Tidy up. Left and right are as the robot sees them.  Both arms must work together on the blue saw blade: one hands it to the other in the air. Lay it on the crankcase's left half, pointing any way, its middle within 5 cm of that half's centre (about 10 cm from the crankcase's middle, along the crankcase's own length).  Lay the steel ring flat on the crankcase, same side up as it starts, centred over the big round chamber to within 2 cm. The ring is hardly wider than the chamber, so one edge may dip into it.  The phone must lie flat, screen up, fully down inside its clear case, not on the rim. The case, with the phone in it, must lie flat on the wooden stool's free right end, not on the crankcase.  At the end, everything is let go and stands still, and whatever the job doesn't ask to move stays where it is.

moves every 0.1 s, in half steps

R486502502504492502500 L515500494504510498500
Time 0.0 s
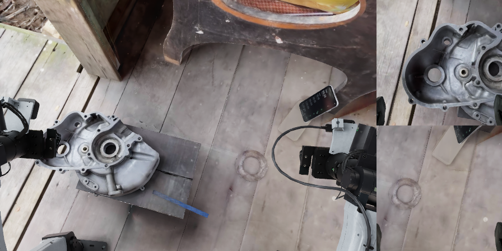C570 R585691301501589546600501495098 L408690311502588547600501494098

R472504503508486503500 L531500490506518497500
R446520500510472503500 L548502482507528495500
R421526497513462505500 L562498479511538495500
R391540494517446506500 L583502470513552492500
R373550496519438508500 L600506462513562490500
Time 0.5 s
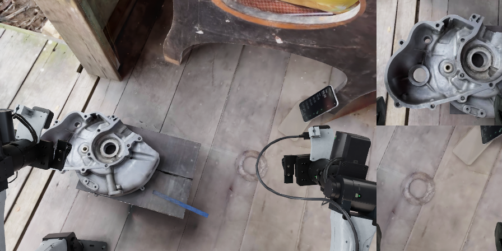C570 R573699299490588547599503515098 L418692306513587548597500475098

R360560488521430510500 L618510454513574488500
R355560482523426511500 L625510450513578488500
R359558466525424511488 L627512449513580486500
R362556453528422513488 L629512447513582486500
R368556435528424515480 L627510447514580484500
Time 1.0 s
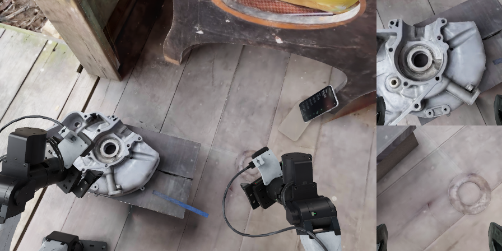C570 R547716290464584541580505560084 L441696295540583539573497432098

R374554420526424515486 L627508447514580484500
R385552412524432515480 L627514451510578485500
R398548413522440514487 L630520457507578487500
R408554434517452510485 L621520462507572487500
R414560453513464507492 L609516464507566487500
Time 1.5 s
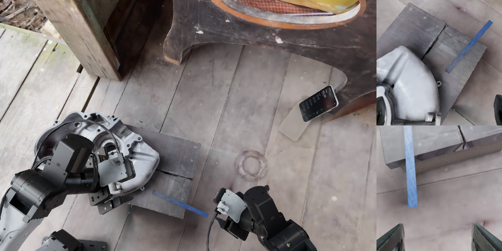C570 R526731271444578527545501590056 L465701286558580515531496405098

R426560488509482505494 L585506468508552485500
R437560509504494504500 L569498470508544485500
R447544526505504506500 L554496476507534487500
R451532530507506509500 L544498481503528490500
R461516525509506509500 L525494487503516494500
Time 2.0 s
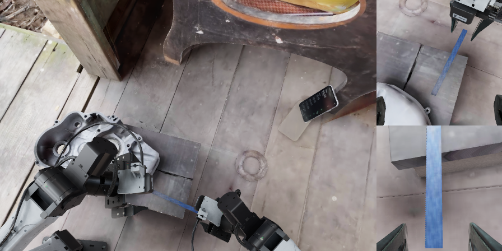C570 R516745270444580522537501593053 L476702281564577505509499400098

R470504521509506511500 L507488491504508496500
R478488517507502511500 L501486492502504496500
R485480510505500509500 L499486494
R490482503503500508500 L501486494
R492484501501500506500 L501486494
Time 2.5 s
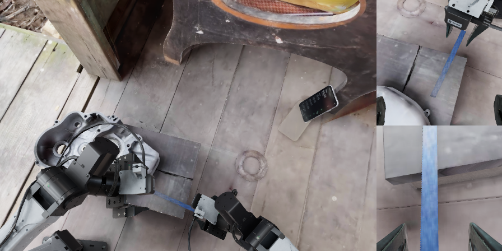C570 R513745272442578524538499593053 L477702281564577504507499400098

R492484503501500506500 L501486492
R492484503501500506500 L501486494
R492484503501500506500 L501486492
R492484501501500506500 L501486492
R492484501501500506500 L501486492
R492486501501500506500 L501486494
R492486501501500506500 L501486494
R492486501501500506500 L501486494
R492486501501500506500 L501486494
R492486503501500506500 L501486494
R492486503501500506500 L501486494
R492486503501500506494 L501486492
R492486501501500506494 L501488494
R492486501501500506488 L501492494
R492486503503500506488 L500496496
R494488503502500504488 L502496496
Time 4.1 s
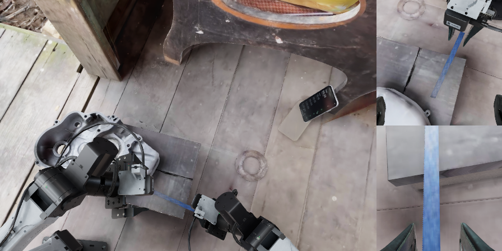C570 R513744271441577524538500593036 L477701281565576504507500400098

R494488503502500504488 L502496496
R494490503500500504488 L502496496
R494490505500500504488 L502496496
R494490503500500504488 L502496496
R494490503502500504488 L502496496
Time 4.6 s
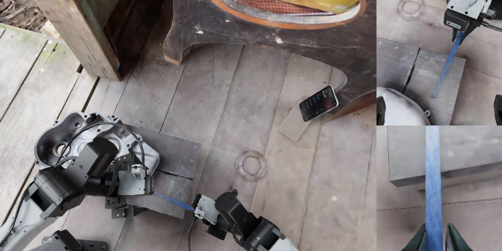C570 R513744271441577524537500593014 L477701281565576504506500400098

R496474500502498504491 L500496498
R498456500503498506493 L500496498
R501446506500490502493 L500496498
R505448507496482498495 L502496496
R510454515493470493504 L502496496
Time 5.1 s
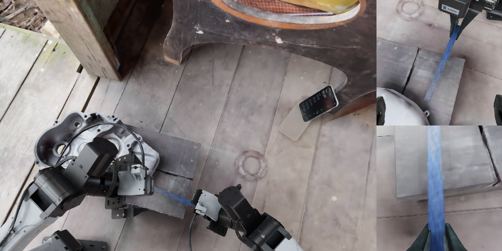C570 R512734275437574524535500594011 L477701280565576504506500400098

R510460513493458491500
R508458515493444493500
R508452513495436494500
R505456506496438496500 L509514505500498500494
R503462492496442496500 L517530510500496502494
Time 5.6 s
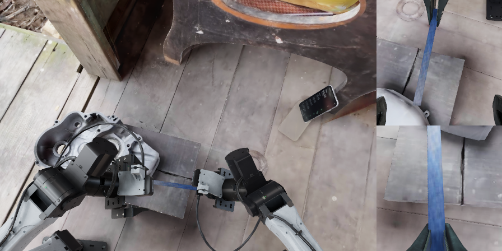C570 R513723285436576508511498599011 L477701280565576504506500400095

R497466474494454497500 L536552512500496504488
R490464467492466497500 L546574513499496506488
R490470467490478497500 L552582516498494504488
R495478472487490495500 L555582522500492504488
R499494476489494495500 L547564525502490502488
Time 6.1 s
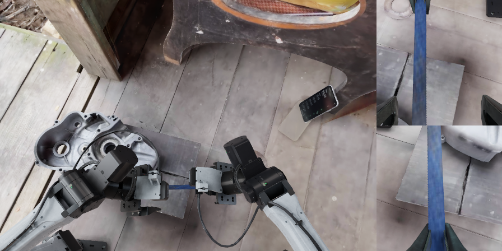C570 R511715285436576501497497600011 L485712279564577500503498400073

R504504481494496497500 L539546524504490500488
R504510485496496496500 L522518520506492497488
R505510487496496498500 L510502513504494496488
R505508487496496498500 L503504510502496498489
R505510487496496498500 L501506508502496500493
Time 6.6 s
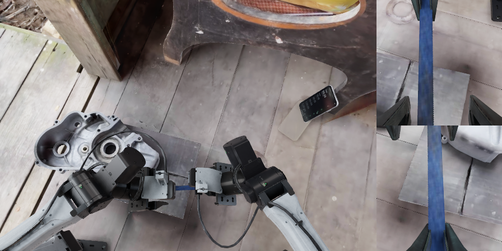C570 R511714285436577500497497600011 L488714280565576502504500400052

R502510486496496498500 L501506506
R502510486494496499500 L501506506
R505510487494496499500 L501506506
R505510487494496499500 L501506506
R503508488494496499500 L501506506
R502510486494496497500 L501506506
R502510486494496497500 L501506506
R502508486494498499500 L501506506
R505510487494498499500 L499508506
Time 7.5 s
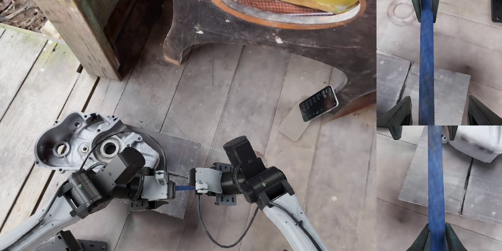C570 R511714285436577500496497600011 L488713280566575503504500400051

R505510487494498497500 L499508506
R505510487494498497500 L498508504
R502508486494496499500 L501506506
R505508487494496499500 L501504508
R505510487494498497500 L499504508
R502510486494498497500 L501504506
R502508486494496499500 L501504506
R505510487494498499500 L501504506
R505510487494498497500 L501504506
R502510486494498497500 L501504506
R502508486494498499500 L501504506
R505508487494498499500 L501504506
R505508487494498499500 L501504506
R505510487494498497500 L501504506
R502510486494496499500 L500504504
R502510486494496499500 L500504502
R505510487494498497500 L500506502
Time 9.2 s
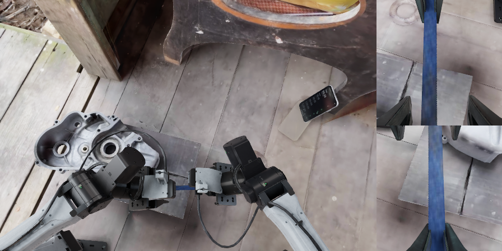C570 R511714285436577500496497600011 L489713281566575504505501400051

R505510487494498497500 L500506500
R505510487494498499500 L500506500
R505508487494498499500 L500506500
R505510487494498499500 L498506500
R502510486494496499500 L498506500
R502510486494496497500 L498506498
R502510486494498497500 L498504498
R505508487494498499500 L498504498498500502494
R505508487494498499500 L498504498498500502494
R505508487494496499500 L498504498498500502488
R502510486494496499500 L500504498498500502488
R502508486494496499500 L500504498498500500488
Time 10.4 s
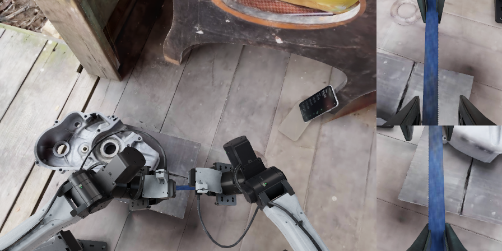C570 R511714285436577500496497600011 L489713281566575504505501400034

R502508486494496497500 L500504498498500500488
R505508487494498497500 L500504498498500500488
R505510487494498499500 L500504498498500500488
R503508488494498499500 L500504498498500500488
R503508490 L500504496498502500490
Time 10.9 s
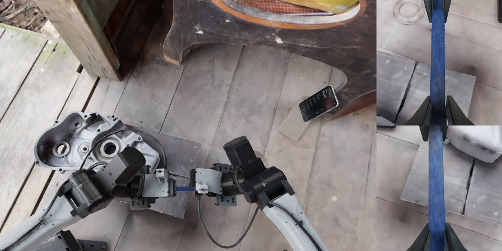C570 R511714284436577499496498600011 L489713282565575506507502400013

R503508492496498496535 L499504492496502500492
R503508492498498498535 L499504492496504500493
R503508492498498498522 L499504492496504500495
R503508492 L499504492496504500495
R511494489 L480506484494504501504
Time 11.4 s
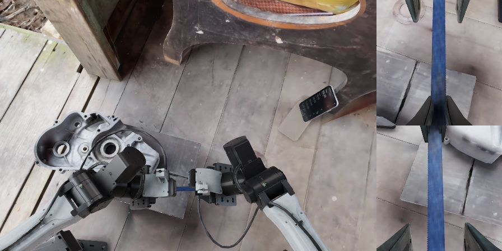C570 R511714284435576499496498600045 L489714282565576505507501400012

R518480484496496500500 L461508476492506501500
R541456485496500502500 L427510480492500501500
R557434489500502504500 L402508485496496500500
R575454506498518504500 L385508501498480498500
R580486515494530503500 L381514512498468498500
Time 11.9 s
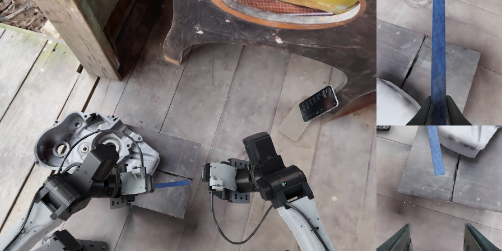C570 R518707286435575505501495600045 L475714283565575510515500401012

R590524534492546499500 L372524529496448502500
R596546549494558497500 L366530543495434507500
R600552563496568498500 L364526560498428504500
R605548577498576500500 L361520574504422502500
R608544584500580502500 L359524572502422502500
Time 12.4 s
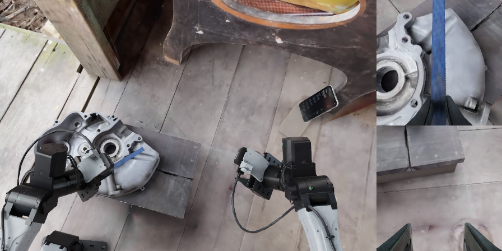C570 R541713297442576531543496590045 L444718296551576541562501422012

R611542588502584502500 L361522570502422502500
R608550586502584504500 L369526567498426500500
R606556585502586504500 L374532565496430500500
R595582578500588504500 L395528554498442500500
R587604573498588504500 L413520546500450500500
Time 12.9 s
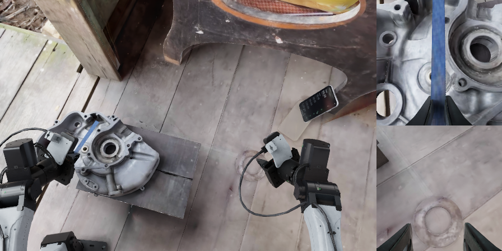C570 R559726310463576554582499557045 L419724308527578557591499459012

R565614559500580504500 L437512533502464502500
R550608549504572502500 L453500526504472502500
R535584538510558499500 L477492513506486501500
R524562536512548499500 L494484505506494499500
R520538532512536499500 L502484500506500499500
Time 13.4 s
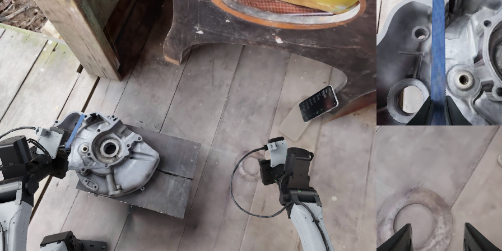C570 R565747314484578561597501525045 L413724312519577561596499471012

R519524524512528499500 L502484500
R512502519510518499500 L500486500
R508490513508510501500 L500488500
R505492509506506499500 L502488500
R505494507 L502488500
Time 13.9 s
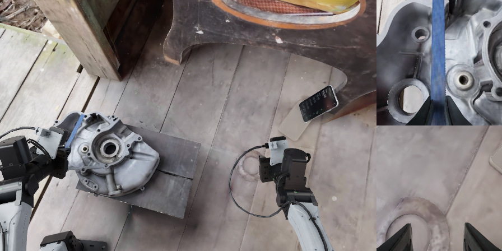C570 R566748316487575565598501518045 L413724312519577561596499471012

R505494506 L502488500
R505496506 L500488500
R505496506 L500488500
R505496506 L500488502
R504496504 L502490502
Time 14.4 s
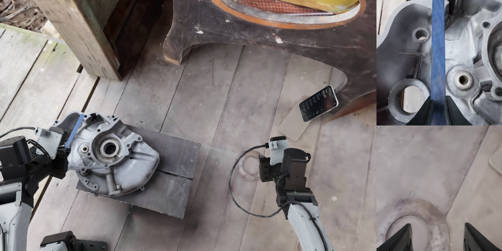C570 R566748316487575565598501518045 L413724312519577561596499471012

R504496504 L500490502
R504496504 L500490502
R504498502 L500490502
R502498502 L502490502
R502498502 L502490502
R502498502 L500490502
R502498502 L500490502
L500490502
L500490502
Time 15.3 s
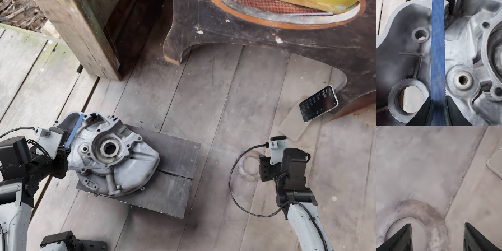C570 R566748316488574566599500517045 L413724312519576561596499471012

L500490502
L500490502
L500492500
hold
hold
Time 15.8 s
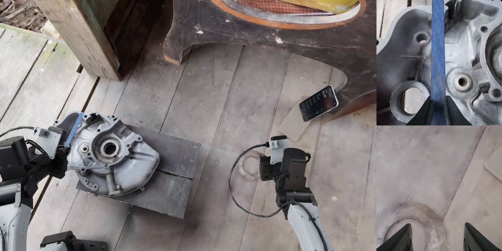C570 R567747317489574567599500517045 L413722312520575563596500470012

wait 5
L500516500
L498528502500498502500
L498542502
L498554500
L498550502
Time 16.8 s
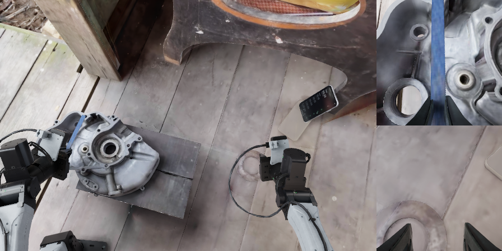C570 R567748316489574567599500517045 L413726311520576562596499470012

L496542504
L496524504
L498514502
L498512500500498500524
L500512498498498500524
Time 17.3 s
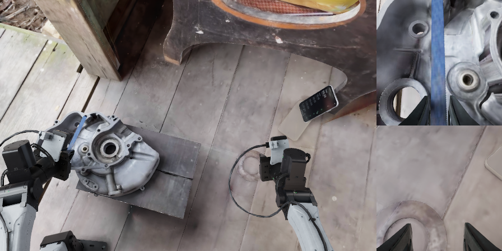C570 R567748316489574567599500517045 L413729312520575563596500470027

L500514498498498500516
L500514498
R500518498498498500500 L500498496
R500538496 L499484494
R499556494 L495454493496500498500
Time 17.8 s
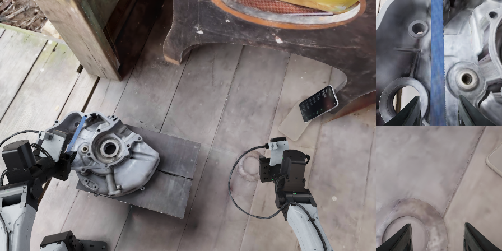C570 R567750316489574566599500517045 L413728312520575563596500471035

R500568498 L491428491496502496500
R498566502 L470424481496502496500
R497556508 L454440467492504497500
R499540510506498499500 L442462454487506495500
R501526508506498499500 L442470450487510495500
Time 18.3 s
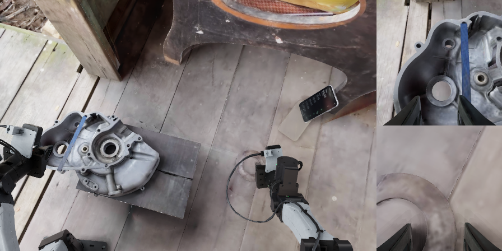C570 R566763313489576564599500517045 L401710310516573566597501476035

R503518508506498499500 L453474455489512495500
R504524498 L463476458491516495500
R503528494 L482486468493516495500
R503534488 L493494475495514493500
R503526488494500501500 L508506483495512494500
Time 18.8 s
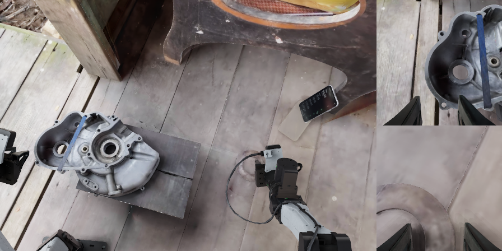C570 R566763315488571569598499517045 L391704304516575565597501474035

R503520490492500499500 L511510489496508498500
R503520488490500499500 L511510493496506498500
R505522487490500499500 L509510495
R505522487490500499500 L509510495
R505520487490500499500 L507510495
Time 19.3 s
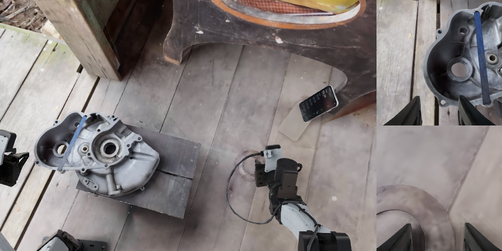C570 R566763316488571570598499517045 L391704303517575564596501473035

R505522487490500499500 L507510495
R505522487490500499500 L507508495
R505522487490500499500 L507508495
R503522488490500499500 L508508497
R503520488490500499500 L508508497
R503520488490498499500 L508508497
R503520488490498499500 L508508497
R503520488490500499500 L508508497
R503520488490500499500 L508508497
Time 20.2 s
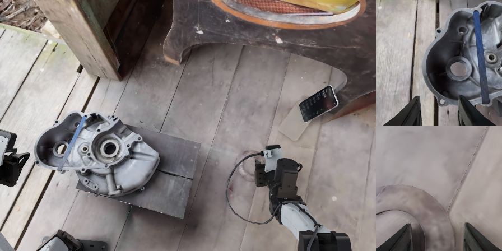C570 R566763316488571570598499517045 L391704303518575564596501472035

R503520488490500499500 L506508497
R503522488490498499500 L504506498
R503520488490498499500 L502506498
R501520488490498499500 L502506498
R501520488490498499500 L504506500
R503520488490500499500 L504506500
R501520488490500499500 L504506500
R503520488490500499500 L502506500
R503520488490500499500 L502506500
R503520488490500499500 L502506500
R501520488490498499500 L502506500
R503520488490500499492 L502506500
R503520488490500499492 L502506500
R503520488490500499484 L502506500
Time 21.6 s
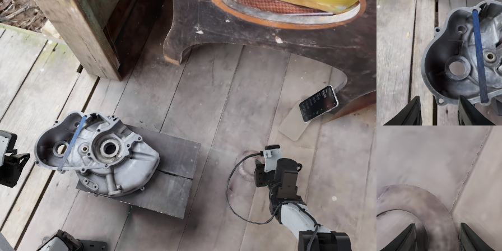C570 R565763315487571570598500518035 L392704303518575563596501472035

R505520487490500497484 L502506500
R505520487490500497484 L502506500
R505520487490500497484 L502506500
R505520487490500497492 L502506500
R505520487490500497492 L500504500
